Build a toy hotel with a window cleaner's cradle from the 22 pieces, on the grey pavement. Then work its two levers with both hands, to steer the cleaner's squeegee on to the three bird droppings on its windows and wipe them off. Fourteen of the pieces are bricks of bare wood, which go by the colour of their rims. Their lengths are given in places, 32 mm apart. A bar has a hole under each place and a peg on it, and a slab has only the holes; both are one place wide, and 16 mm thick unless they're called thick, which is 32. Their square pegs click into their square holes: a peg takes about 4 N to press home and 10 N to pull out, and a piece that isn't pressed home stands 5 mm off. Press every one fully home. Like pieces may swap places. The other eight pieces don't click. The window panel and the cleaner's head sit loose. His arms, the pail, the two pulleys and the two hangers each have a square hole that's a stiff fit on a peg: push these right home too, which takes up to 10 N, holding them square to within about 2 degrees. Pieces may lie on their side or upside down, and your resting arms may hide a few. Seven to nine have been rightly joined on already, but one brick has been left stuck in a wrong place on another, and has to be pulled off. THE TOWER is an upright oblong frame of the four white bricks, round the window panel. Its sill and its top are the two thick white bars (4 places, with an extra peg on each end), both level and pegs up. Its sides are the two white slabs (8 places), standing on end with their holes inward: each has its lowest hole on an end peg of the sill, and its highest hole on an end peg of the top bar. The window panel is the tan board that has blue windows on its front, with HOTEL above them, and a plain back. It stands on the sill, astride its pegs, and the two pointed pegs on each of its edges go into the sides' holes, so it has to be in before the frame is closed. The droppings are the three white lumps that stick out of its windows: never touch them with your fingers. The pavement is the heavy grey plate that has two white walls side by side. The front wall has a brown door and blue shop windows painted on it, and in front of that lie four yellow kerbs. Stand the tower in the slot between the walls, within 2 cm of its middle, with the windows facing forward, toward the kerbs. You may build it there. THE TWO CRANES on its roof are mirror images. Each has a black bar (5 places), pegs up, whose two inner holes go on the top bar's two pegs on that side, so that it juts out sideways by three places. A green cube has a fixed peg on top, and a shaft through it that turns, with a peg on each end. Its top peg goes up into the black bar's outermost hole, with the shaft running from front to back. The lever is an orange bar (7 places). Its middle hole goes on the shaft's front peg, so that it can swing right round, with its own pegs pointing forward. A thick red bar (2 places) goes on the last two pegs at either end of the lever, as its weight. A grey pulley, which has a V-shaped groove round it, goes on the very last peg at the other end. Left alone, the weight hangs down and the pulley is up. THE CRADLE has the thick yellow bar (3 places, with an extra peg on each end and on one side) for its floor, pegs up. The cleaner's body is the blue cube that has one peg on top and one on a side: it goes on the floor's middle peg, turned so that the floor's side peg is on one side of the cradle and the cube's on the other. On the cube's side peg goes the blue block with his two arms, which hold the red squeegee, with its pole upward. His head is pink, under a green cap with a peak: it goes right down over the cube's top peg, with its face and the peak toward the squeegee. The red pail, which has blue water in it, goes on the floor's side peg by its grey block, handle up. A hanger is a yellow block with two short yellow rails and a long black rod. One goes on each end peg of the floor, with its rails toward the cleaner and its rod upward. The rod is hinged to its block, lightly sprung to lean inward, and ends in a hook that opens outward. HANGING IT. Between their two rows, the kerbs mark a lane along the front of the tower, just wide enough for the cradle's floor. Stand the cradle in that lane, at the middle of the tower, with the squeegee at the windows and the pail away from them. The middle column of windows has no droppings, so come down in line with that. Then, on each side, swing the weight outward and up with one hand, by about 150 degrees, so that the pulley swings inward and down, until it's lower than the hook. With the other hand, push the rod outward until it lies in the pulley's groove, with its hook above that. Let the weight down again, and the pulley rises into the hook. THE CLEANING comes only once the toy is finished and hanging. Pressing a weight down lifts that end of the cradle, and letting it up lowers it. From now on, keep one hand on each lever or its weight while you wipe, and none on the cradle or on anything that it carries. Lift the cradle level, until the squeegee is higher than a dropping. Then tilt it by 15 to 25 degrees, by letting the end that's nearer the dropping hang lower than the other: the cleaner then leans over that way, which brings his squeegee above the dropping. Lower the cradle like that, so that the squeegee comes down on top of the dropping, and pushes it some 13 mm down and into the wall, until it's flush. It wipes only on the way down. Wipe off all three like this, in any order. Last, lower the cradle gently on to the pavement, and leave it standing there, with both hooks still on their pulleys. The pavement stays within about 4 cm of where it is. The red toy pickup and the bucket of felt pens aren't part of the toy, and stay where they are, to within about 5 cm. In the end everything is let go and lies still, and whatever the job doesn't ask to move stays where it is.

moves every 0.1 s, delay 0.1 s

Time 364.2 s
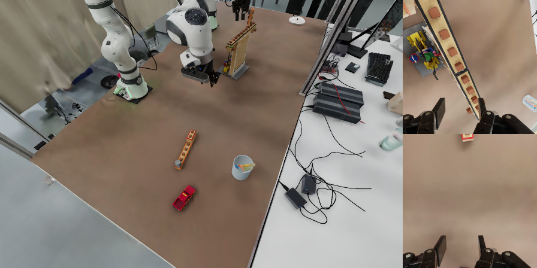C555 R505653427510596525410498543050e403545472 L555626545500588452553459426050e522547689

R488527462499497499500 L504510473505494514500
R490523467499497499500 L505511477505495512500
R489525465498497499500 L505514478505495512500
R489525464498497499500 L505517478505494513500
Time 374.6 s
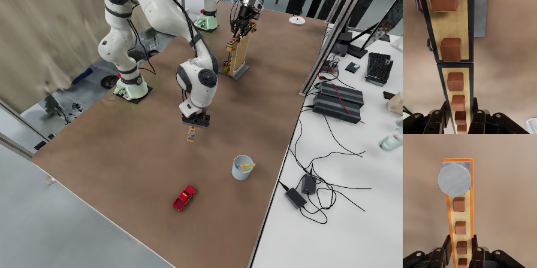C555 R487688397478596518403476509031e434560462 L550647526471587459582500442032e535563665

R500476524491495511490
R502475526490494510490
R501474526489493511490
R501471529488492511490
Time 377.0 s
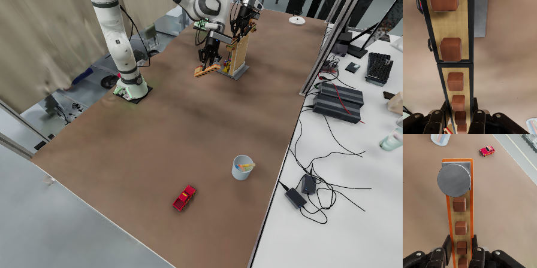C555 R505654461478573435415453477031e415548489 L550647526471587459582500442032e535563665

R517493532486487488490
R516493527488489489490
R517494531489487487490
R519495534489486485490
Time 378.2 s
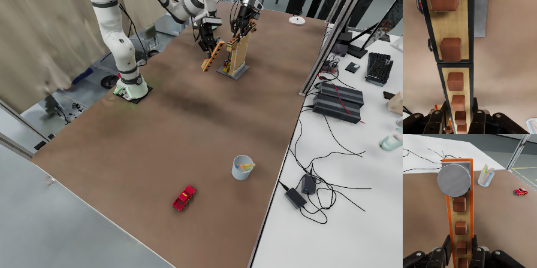C555 R515653493529552420417472452031e411548497 L550647526471587459582500442032e535563665

R520497537496484483490
R518497530497487486490
R518498534498485485490
R520498539498483483490
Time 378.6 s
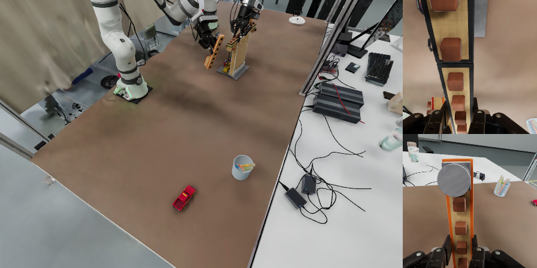C555 R518652501544546423421479442031e410548498 L550647526471587459582500442032e535563665

R518498531499486486490
R517500534499485486490
R519500536500485485490
R518500532500486487490
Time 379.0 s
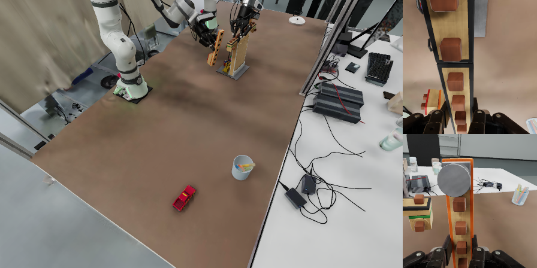C555 R522651512562538431429489430031e409548499 L550647526471587459582500442032e535563665

R519501530500487487490
R520502527500488488490
R520502525500489489490
R519503523501490490490
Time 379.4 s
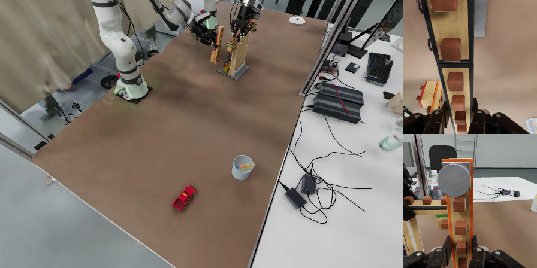C555 R525651518573531439437495423031e410548501 L550647526471587459582500442032e535563665

R518503515501493493490
R517502509501495495490
R517502505501496496490
R518501502501497496490
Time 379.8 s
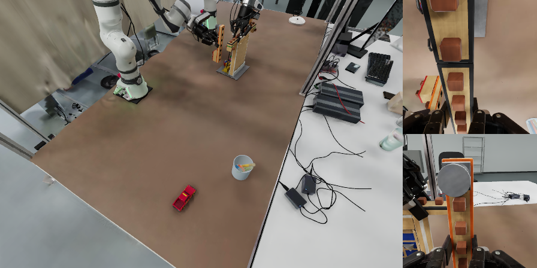C555 R527651521577528442440497420031e411549502 L550647526471587459582500442032e535563665

R520502500501498497490
R520503499501498497490
R518503501501498497490
R517502503501498497490
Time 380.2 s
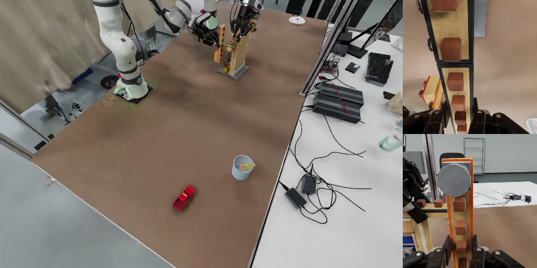C555 R528651519577528442441497420031e411549501 L550647526471587459582500442032e535563665

R515502505501498497490
R515502506501498497490
R515502506501498497490
R515502506501498497490
R512503505
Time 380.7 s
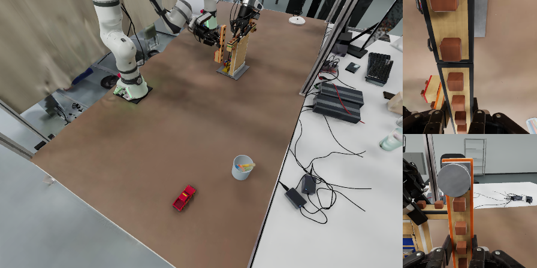C555 R530651519578527443441498419031e412549502 L550647526471587459582500442032e535563665

R509503503
R504501502
R501500502
R499498501
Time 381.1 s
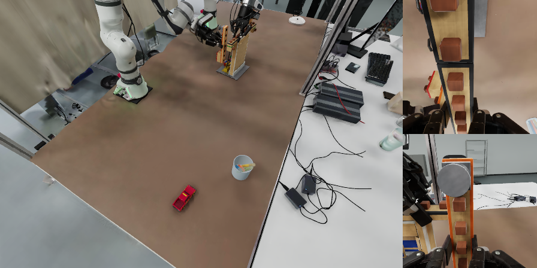C555 R533652520578526444442500419031e414550503 L550647526471587459582500442032e535563665

R498498501
R498498500
R498498500
R498498500
R498498500
R498498500
R498498499
R498498499
R498498498
R499499498
R500499498500501501490
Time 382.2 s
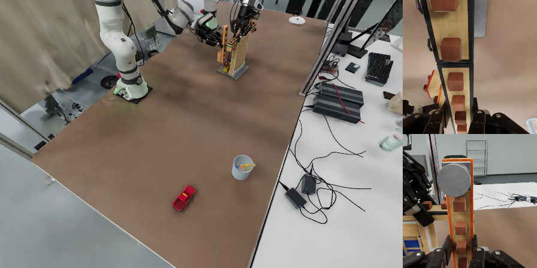C555 R533652521579526444442500419031e414550503 L550647526471587459582500442032e535563665

R500500498
R501501498
R501501498
R501501498
R502501498
R502501499
R502501499
R502501500
R502501500
R502501501
R502501501
hold
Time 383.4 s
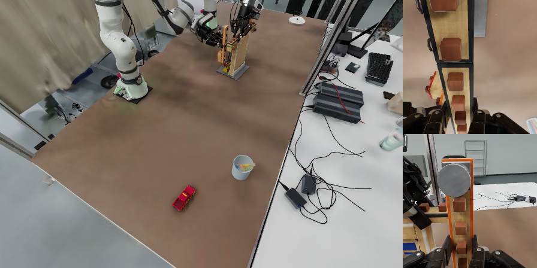C555 R533652520578526444441500419031e414550503 L550647526471587459582500442032e535563665

hold
hold
hold
R500502499
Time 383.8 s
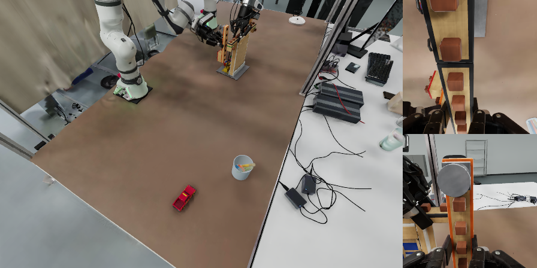C555 R534651520578526444442500419031e414550503 L550647526471587459582500442032e535563665

R500502498
R500502499
R500502499
hold
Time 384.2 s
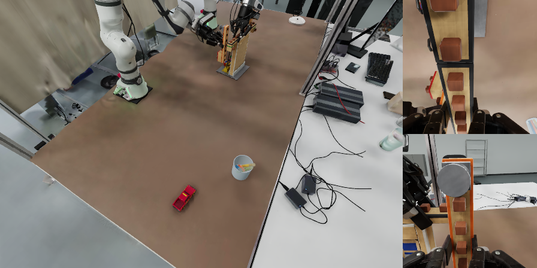C555 R534651520578526444442499419031e414550503 L550647526471587459582500442032e535563665

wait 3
R499502500
R500502500
hold
R501501499
R502501499
R502500499
R503500499
R503500499
R503500499
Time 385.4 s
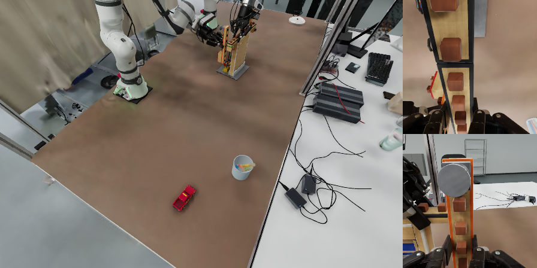C555 R534652519578527443441499419031e414550503 L550647526471586459582500442032e535563665

R503500499
R503500499
R503500499
R503500499
R502500499
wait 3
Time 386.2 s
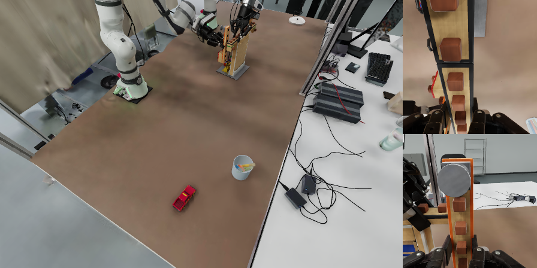C555 R535652519578527443441499419031e415550503 L550647526471586459582500442032e535563665

hold
R501500499 L499501500
R502500499
R503499497 L497502502501501501490
R504499495 L495503503
R506498494499500499490 L494504504502502501490
R506498493 L492505505502502502490
R507498493 L492505506502502502490
R508498492 L492505506503502502490
R508498492 L492505506503502502490
R507498493 L492505506503502502490
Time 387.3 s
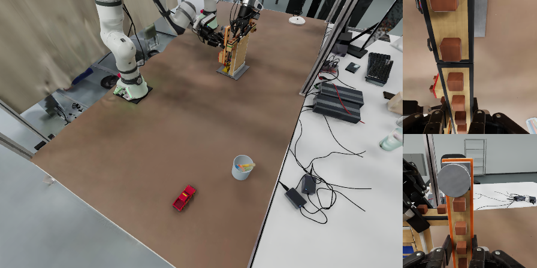C555 R536652518578527443441499419031e415550503 L550647526471586459582500442032e535563665

R506498493 L492505506503502502490
R506498493 L492505506503502502490
R505498494 L492505506503502502490
R504498495 L493505506502502501490
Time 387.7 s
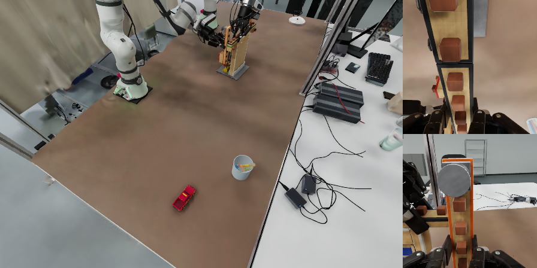C555 R536652518578526443441499419031e415550503 L550647526471586459582500442032e535563665

R504498495 L492505506502502501490
R504498495 L492505506502502501490
R504498495 L492505506502502501490
R504498495 L492505506502502501490
R504498495 L492505506502502501490
R504498495 L492505506502502501490
R504498495 L492505506502502501490
R504498495 L492505506502502501490
R504498495 L492505506502502501490
R501499498 L496502503501501501490
R499500500500500500490 L500500500500500500490
R499500500500500500514 L500500500500500500518
R499500500500500500512 L500500500500500500518
R499500500500500500512 L500500500500500500518
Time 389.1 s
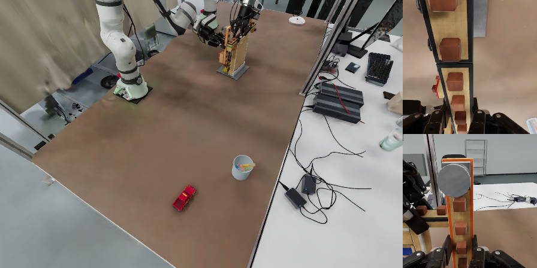C555 R537652517578526443441499419037e415550503 L549647526471587459581500442040e535563665

R499500502500499500506 L503499499499500500510
R498500506 L505499499
R497501507 L505499499
R497501507 L505499499
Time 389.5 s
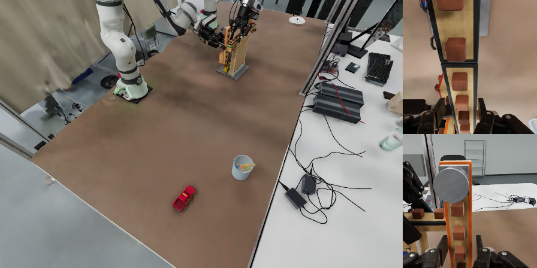C555 R537652516578526443441499419043e415550503 L549647526470586460581501442050e535563665

R497500506 L504499499
R497500504 L503499498
R498500502 L501499498
L500499498
